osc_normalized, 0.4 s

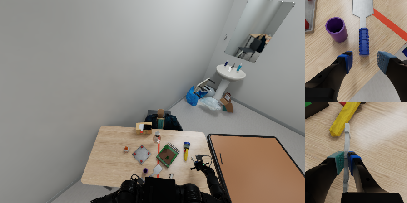R 273 -336 91, 55 18 -82, 32 -95 0, 7. L 116 104 58, 52 -51 -69, -71 -70 -2, 41. Camera -75 47 1195, 70 1 -72, 4 -100 2

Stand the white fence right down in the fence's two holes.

[0.024, 0.308, 0.088, 0.009, -0.004, 0.163, 1.00, 0.000, 0.000, 0.000, 0.000, 0.000, 0.000, 0.13]
